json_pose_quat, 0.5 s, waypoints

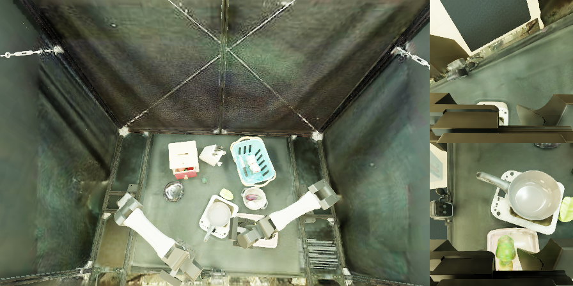R -161 -129 56, 3 46 -89, 99 -12 -3, 74. L -218 120 119, -2 -2 -100, 46 89 -3, 74. Camera -238 15 1235, 43 0 -90, 0 -100 0
{"right": {"position": [-0.161, -0.129, 0.056], "rotation": [0.167, -0.731, -0.641, -0.165], "gripper": 0.074}, "left": {"position": [-0.218, 0.120, 0.119], "rotation": [0.005, -0.239, -0.971, 0.014], "gripper": 0.074}}

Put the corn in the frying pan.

{"right": {"position": [-0.153, -0.142, 0.034], "rotation": [0.133, -0.727, -0.655, -0.158], "gripper": 0.034}, "left": {"rotation": [0.005, -0.239, -0.971, 0.013]}}
